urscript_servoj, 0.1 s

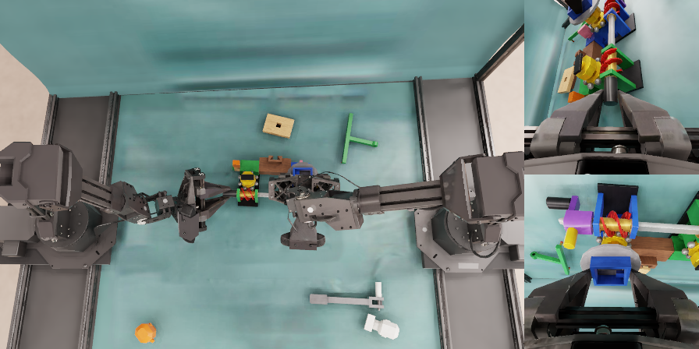R joints 0 15 15 -32 68 -74, 103 -86 106, 50 -6 -86, 3 100 -5, 45. L joints 5 14 64 -14 -58 50, 80 99 53, 29 -88 -38, -75 4 -66, 17. Camera -159 -6 1039, 28 2 -96, 1 -100 -1
servoj([0.0077, 0.2539, 0.2595, -0.5602, 1.1842, -1.3001]) # right
rq_move(89) # right
servoj([0.0918, 0.2508, 1.1253, -0.2521, -1.0077, 0.8647]) # left
rq_move(195) # left

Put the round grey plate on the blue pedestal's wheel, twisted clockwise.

servoj([0.0653, 0.3051, 0.2193, -0.6444, 1.2609, -1.2463]) # right
rq_move(168) # right
rq_move(255) # left
